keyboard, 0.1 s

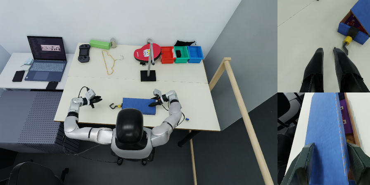R 87 1000 480, -88 46 -14, 4 37 93, 43. L -262 943 489, 72 51 47, 56 -2 -83, 14. Camera 1072, 1 87 49, 100 -1 0

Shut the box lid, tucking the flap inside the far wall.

R> r1 x2
